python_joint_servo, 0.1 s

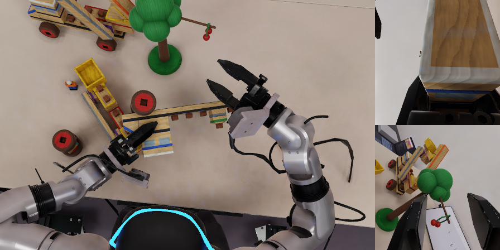R joints -48 -50 4 -14 17 7 43, 346 -61 295, 54 84 2, 48 -33 81, 41. L joints -41 84 -68 -38 39 18 20, 278 60 146, 71 -71 -2, 17 20 -96, 31. Camera 75 -31 917, 27 2 -96, 9 -100 0
right.servo_j([-0.832, -0.881, 0.067, -0.244, 0.301, 0.117, 0.747])
right.gripper.move(0.041)
left.servo_j([-0.718, 1.461, -1.193, -0.656, 0.682, 0.319, 0.353])
left.gripper.move(0.031)

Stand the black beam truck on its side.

right.servo_j([-0.838, -0.939, 0.097, -0.268, 0.192, 0.004, 0.776])
left.servo_j([-0.717, 1.462, -1.193, -0.659, 0.682, 0.320, 0.354])
left.gripper.move(0.000)
